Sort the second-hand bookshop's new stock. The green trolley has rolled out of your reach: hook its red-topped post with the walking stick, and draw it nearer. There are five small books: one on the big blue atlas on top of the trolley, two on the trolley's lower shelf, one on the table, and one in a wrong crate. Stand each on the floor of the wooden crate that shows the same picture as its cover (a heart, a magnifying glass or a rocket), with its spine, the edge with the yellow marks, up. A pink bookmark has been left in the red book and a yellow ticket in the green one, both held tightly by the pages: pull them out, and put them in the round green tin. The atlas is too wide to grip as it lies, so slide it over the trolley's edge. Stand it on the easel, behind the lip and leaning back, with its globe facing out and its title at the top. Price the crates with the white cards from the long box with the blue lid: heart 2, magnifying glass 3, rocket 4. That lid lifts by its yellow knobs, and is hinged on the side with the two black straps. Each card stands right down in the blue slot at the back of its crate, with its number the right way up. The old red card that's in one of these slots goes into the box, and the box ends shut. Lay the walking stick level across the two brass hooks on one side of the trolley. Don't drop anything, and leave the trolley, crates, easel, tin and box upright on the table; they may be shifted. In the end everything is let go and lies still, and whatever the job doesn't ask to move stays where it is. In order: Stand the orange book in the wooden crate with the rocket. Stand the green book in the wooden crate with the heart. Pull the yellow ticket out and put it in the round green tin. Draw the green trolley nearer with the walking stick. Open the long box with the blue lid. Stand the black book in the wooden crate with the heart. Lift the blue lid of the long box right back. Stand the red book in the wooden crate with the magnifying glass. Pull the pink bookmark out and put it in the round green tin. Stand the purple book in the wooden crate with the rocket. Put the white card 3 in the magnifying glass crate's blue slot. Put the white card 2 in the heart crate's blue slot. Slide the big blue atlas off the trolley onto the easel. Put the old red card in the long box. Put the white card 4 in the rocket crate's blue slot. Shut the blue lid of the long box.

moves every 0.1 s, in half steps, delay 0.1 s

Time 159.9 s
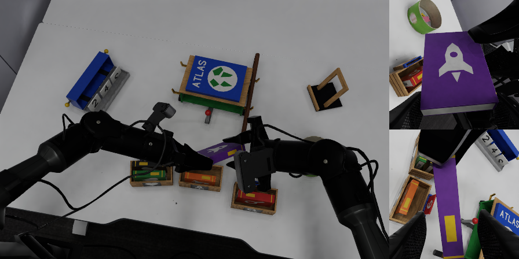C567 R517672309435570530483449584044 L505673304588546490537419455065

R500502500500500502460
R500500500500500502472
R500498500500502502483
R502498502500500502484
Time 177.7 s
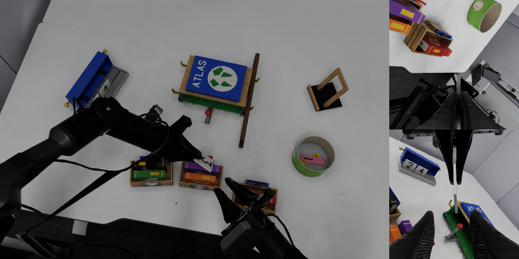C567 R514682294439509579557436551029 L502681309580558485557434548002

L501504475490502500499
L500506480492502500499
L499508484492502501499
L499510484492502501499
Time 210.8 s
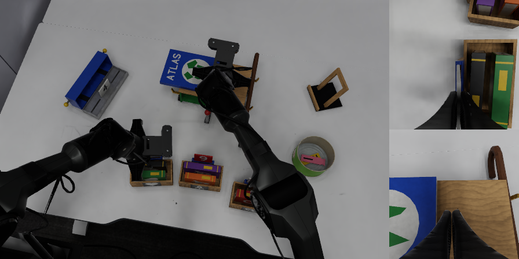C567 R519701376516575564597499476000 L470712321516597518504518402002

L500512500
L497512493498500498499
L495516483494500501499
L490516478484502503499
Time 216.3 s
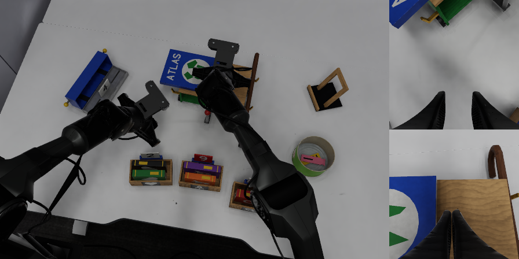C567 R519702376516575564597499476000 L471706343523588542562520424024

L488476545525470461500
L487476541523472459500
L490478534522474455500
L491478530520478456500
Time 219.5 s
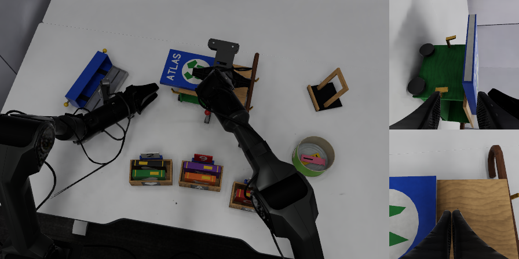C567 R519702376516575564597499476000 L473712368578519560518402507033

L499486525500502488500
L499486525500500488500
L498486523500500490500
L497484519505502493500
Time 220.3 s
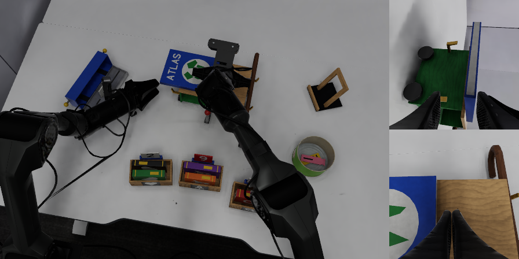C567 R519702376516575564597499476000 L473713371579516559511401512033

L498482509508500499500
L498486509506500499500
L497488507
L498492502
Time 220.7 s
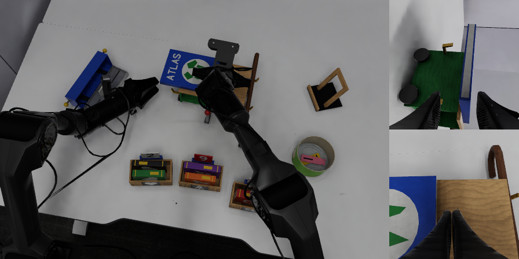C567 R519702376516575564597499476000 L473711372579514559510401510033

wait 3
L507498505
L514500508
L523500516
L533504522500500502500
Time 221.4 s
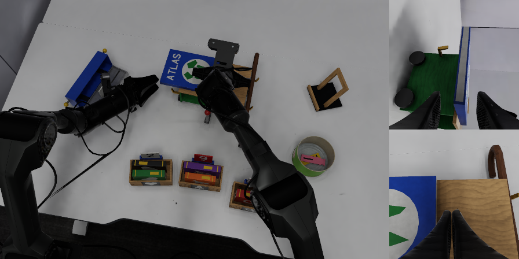C567 R519702376516575564597499476000 L473710373579513559510401508033

L540510527
L540514529494498503500
L533516526492496501500
L528516521492496500500
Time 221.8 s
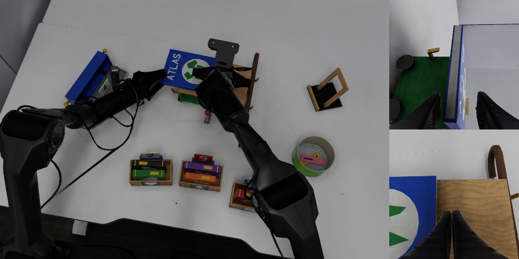C567 R519702376516575564597499476000 L479709377580512559511401505033

L517516513492496500500
L508516509492496500500
L503514504492496500500
L501514504492496500500
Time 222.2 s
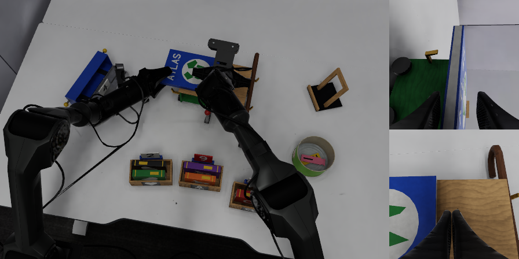C567 R519702376516575564597499476000 L482709379580513559511401506033

L502514502494496501500
L502514502494498501500
L502512502494498501467
L500508502496498501467
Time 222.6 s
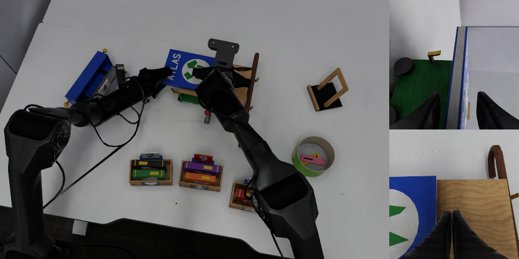C567 R519702376516575564597499476000 L482710379579514559512401508026

L500504502498500500482
L499516496496500503488
L497518496497500505488
L497516496497500505488
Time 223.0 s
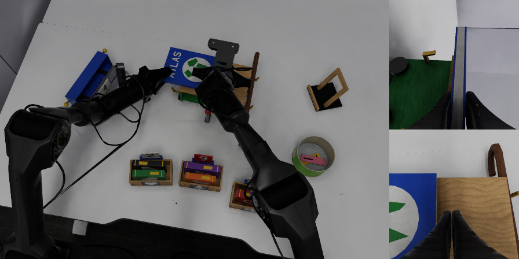C567 R519702376516575564597499476000 L482709380579512560509401507012

L499516496
L499514496
L499512496
L499512496
L499502496
L499494496
L499470496
L499448496
L497440496
L498434498
L500442500505502495490
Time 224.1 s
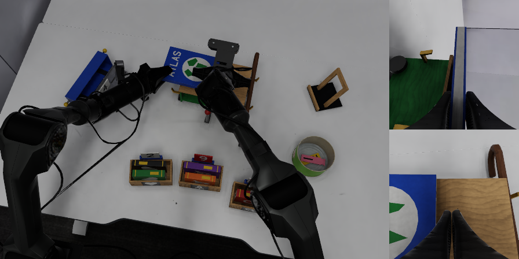C567 R519702376516575564597499476000 L482706380578518560514402511012

L500448500507502493490
L500452500508502490490
L500452502508502490490
L502452502508502490490
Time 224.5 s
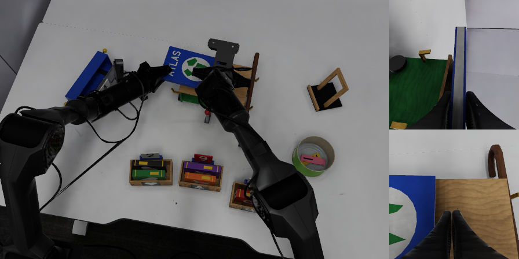C567 R519702376516575564597499476000 L482705379578520560515402512012

L502452502508502490490
L502456502506502491490
L502464500506502491490
L504472499505502493490
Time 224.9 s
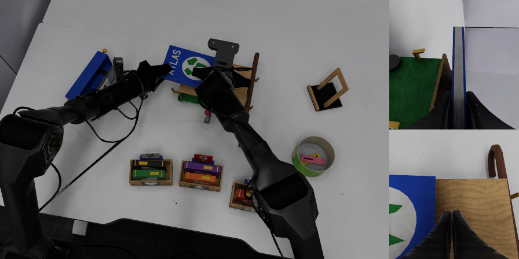C567 R519702376516575564597499476000 L482703379578518559515402511012

L502478502505500493490
L500484502
L500492502
L499496504
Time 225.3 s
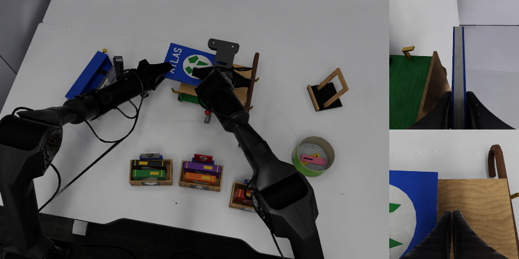C567 R519702376516575564597499476000 L483700379580515559513401509012

L499498504
hold
hold
hold
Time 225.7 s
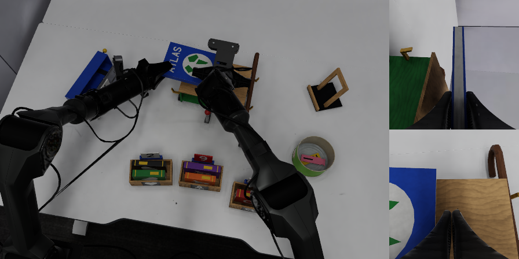C567 R519702376516575564597499476000 L483700379579515559512401509012

hold
hold
R512480488498496498514 L502490498
R524462475493492495506 L503478495500502502490
R534444465493488493500 L513476483503508504490
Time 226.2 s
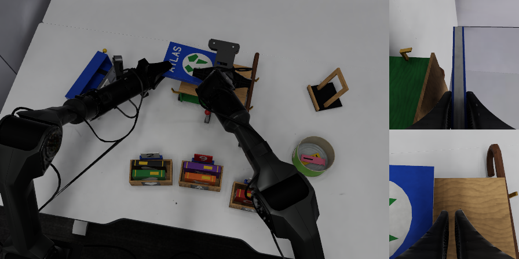C567 R520700375516575564597499477006 L483699379579514559511401508012

R541436458491488494500 L523480471505514507490
R544438451489488494505 L529488462506518511490
R530462464491492496505 L524498467504516509490
R527466462491490496505 L532498455506520511490
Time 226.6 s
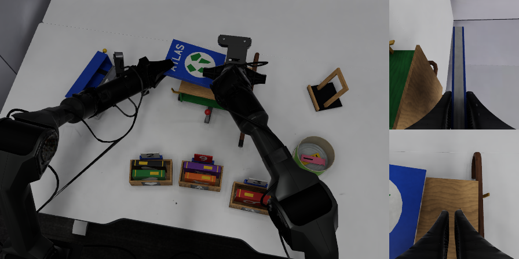C567 R526689369514576563599495484005 L485695376582513556513401505012

R530464454491488496500 L538498442507524513490
R527470460491490496500 L533498447506522511490
R530462456493488495500 L536494442508524511490
R531458449491486496500 L535492436510526512490
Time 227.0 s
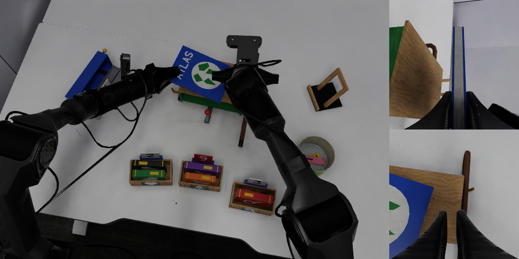C567 R530682363512578562599492490007 L489693370587516547518402499012

R526468454491488496500 L530496443508522511490
R530466452493488497506 L529496440510524512490
R530464443493486495506 L529496436513526514490
R527470450493488495500 L524498443512524512490
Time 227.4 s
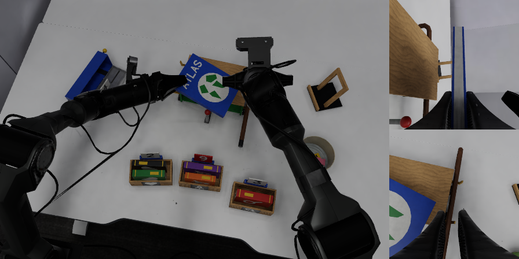C567 R535675356509579561599490498011 L494691362591518538522403492012

R527466448493486497500 L525496438514526512490
R527466440493484497500 L524496432515526513490
R525474447493486497500 L519498439512522512490
R524474443495484495506 L517500440514522512490
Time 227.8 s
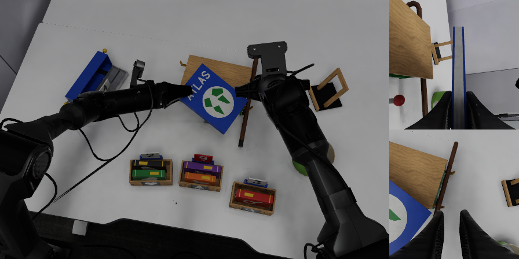C567 R539668347506580560599488506013 L497689353594520527525405483012

R523476439495482495506 L515500438517524513490
R525476430495480495505 L514502434519526515490
R525474428495480495500 L514500432521526514490
R525478426495478495500 L510500433521526512490
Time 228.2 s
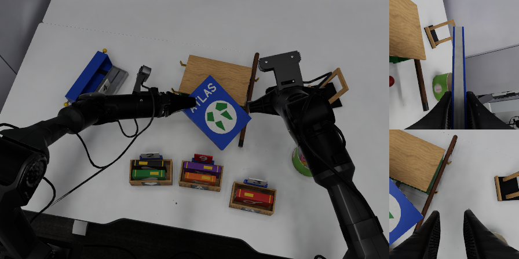C567 R544662338503580560598485516020 L499687344596523517527408472012

R522480425495476495500 L508502433521526512490
R520484421497474494505 L506502436521524512490
R515488420497474494500 L504504436523524512490
R513492420497472493500 L502504436525524512490
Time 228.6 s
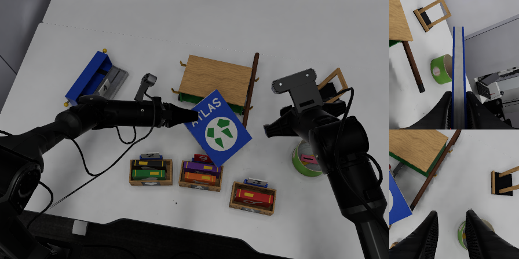C567 R548657325498580560594481528024 L500686335596527508527413458012

R513494420499470492500 L503504438527526511490
R511500419499466492505 L500504437529526511490
R507502417499464492505 L500504437530526511490
R499510419500460490506 L500502435534528508490
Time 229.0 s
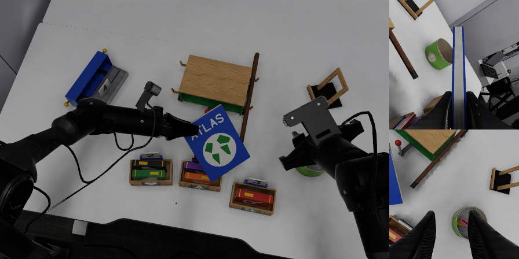C567 R551655312492579561587476543028 L501684325595530499524421443012

R495516420500456490500 L500502435538530507490
R491524430500454488505 L501502439540530507490
R485528440500452488500 L502504445542530506490
R479532455500452490506 L506504454543528504490
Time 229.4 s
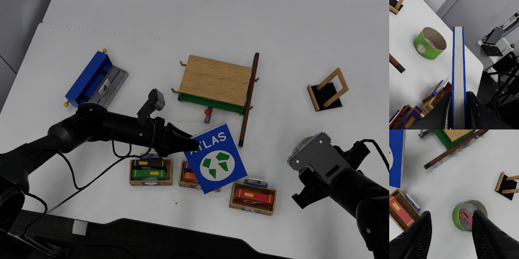C567 R552657299484579559573469561035 L501682316594533490515435425012

R477536466500452490500 L509504460545528502490
R475542484499452492505 L514504467545526500490
R473544497497452494500 L517502472546524497490
R475542509495458497500 L523500481546524495490
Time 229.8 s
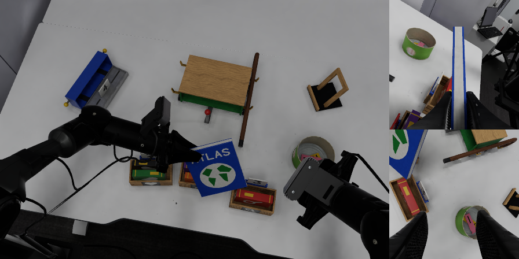C567 R550662294474580554552464578042 L502681310592535484502455411012

R479540516494464499500 L529498491548522493490
R484528513494478501500 L539498501550520493490
R489518508494488503500 L546504506550520493490
R493508503496496503500 L553510510547518491490
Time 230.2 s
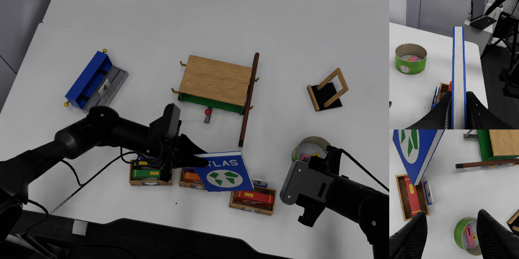C567 R547667296467582548536464586042 L507679306592534480486479403012

R493506503 L559510513547516489490
R493506503495500505500 L568510516545516490490
R493506503 L574510516544516488490
R494504501 L554512514531508492490
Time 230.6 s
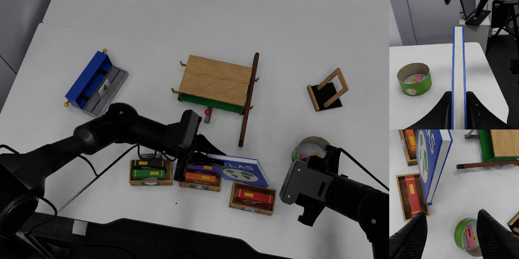C567 R547668296467582547535465587042 L516679307591533476473504404012

R496502501 L549514513527506493490
L549516511523506494490
L549514511523506494490
L545514510522504496490
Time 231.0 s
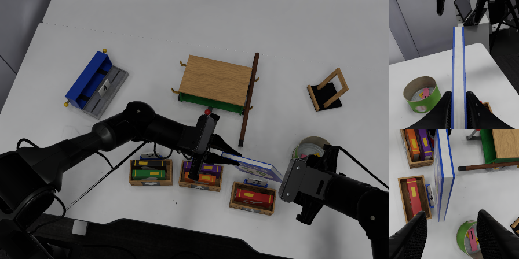C567 R546668296465582546536466587042 L524680307591531474467520408012

L530512511516500497490
L527514511512500498490
L525514512510500498490
L526514509510500498490
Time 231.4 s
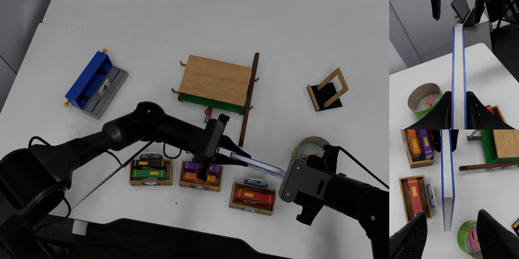C567 R547668296465582546536467587042 L528681307591531473465528411012

L526512509510498498490
L526512507510498500490
L526512509510498500490
L522512510508498500490
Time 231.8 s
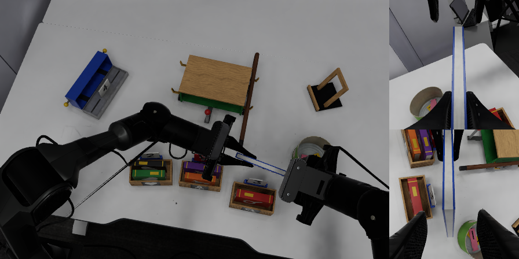C567 R547669296465582545536467587042 L531681307591530473464532412012

L516512509506498501490
L510512510
L508512511
L508512509
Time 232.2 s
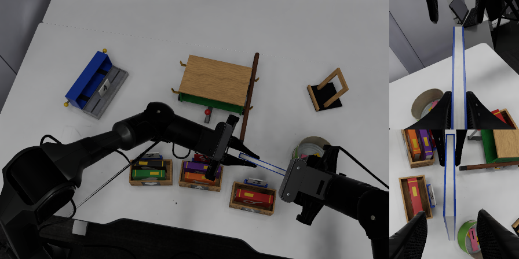C567 R547669296465582545536467587042 L533681307591530473463534413012

L508510509
L505508507
L503504506
L503502504
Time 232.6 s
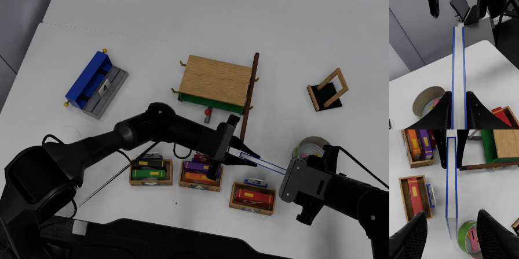C567 R547669296465582545536467587042 L533683308591531474464534413012

hold
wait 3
R497506505
R496514509
R491526516502500500500
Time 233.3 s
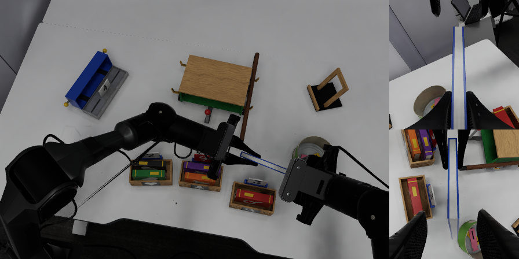C567 R547669296465582545536467587043 L534683308591531475464535413012

R488534523
R489530518
R489528516
R488526514
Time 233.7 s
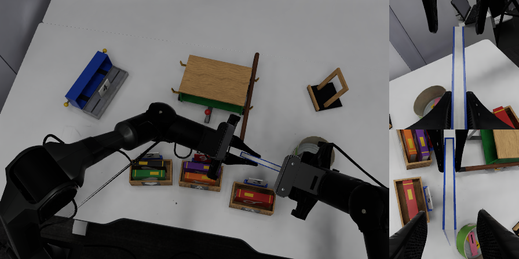C567 R545672299465582546536466587043 L534683308591531475464535413012

R490528514
R492526512
R493520507
R493520507
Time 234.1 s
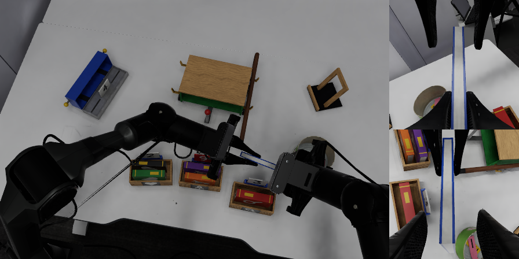C567 R544675301466582546536466587043 L534683308591531475464535413012

R491520508
R491522508
R493518507
R494514503
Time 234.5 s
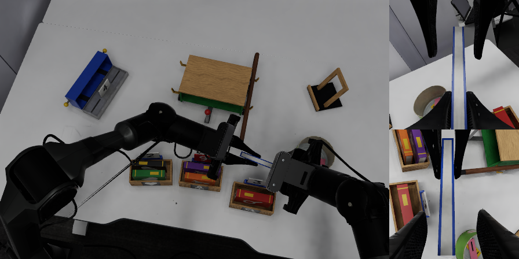C567 R543678303466582546536466587043 L534683308591531475464535413012

R496510501
R496508499
R496508501
R498508500
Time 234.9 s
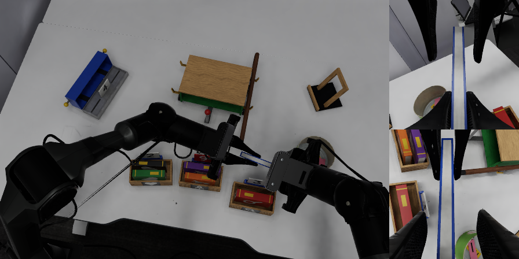C567 R543678303466582546535466587043 L534683308591531475464535413012

R498506500
R500504498500502500460
R500502500502502500460
R500500500502500500474
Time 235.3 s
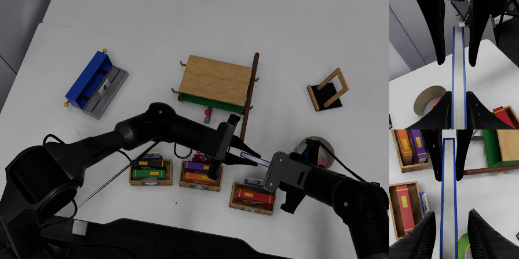C567 R543679303466582546536466587019 L534683308592531475464535413012

R502498500502500500489
R502496500502500500489
R502496502502500500489
R500498500
R500498500
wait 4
L500500498500500500527
L500500498500500500527
L500500500500500500519
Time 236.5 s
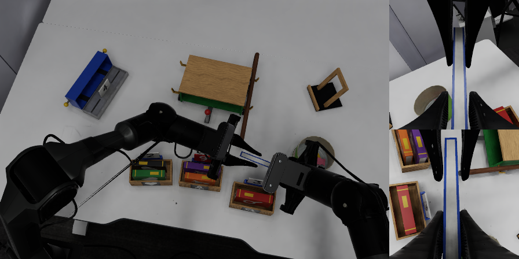C567 R542680303466582546536466587012 L534683308592531475464535413027

R500496502
R500496502
R500496502
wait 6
L477494506
L458488512
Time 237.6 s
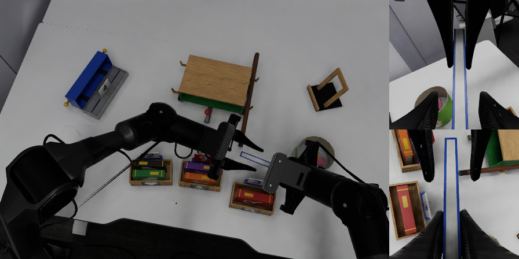C567 R542680303466582546536466587012 L534682308592531475464535413037

L437484514
L426486518
L444490515502496502500
L466492513504492501500
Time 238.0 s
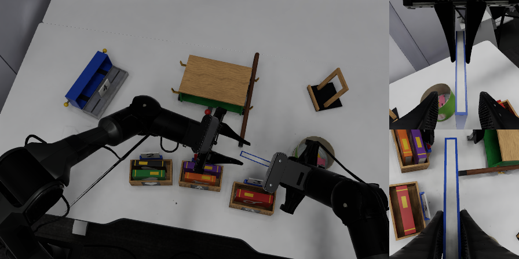C567 R542679303466582547536466587012 L525678311592530475465536414037

L479490520512480500500
L484486532518468499500
R501500508498504502490 L480484544522458498500
R503500516499506504490 L479482549522456500500
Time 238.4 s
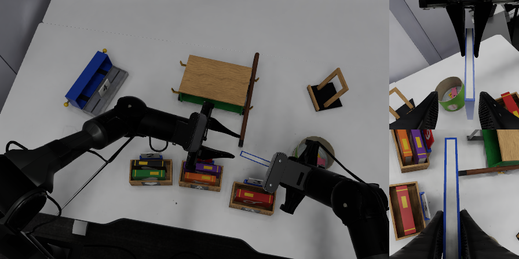C567 R542679303466581547536466587012 L521675314594530488475543413037

R510496543498514511490 L476488547521458502500
R519494566495524515490 L474494544517460505500
R525492581495530519490 L471500540513464506500
R528494586496532521490 L469504540512466508500
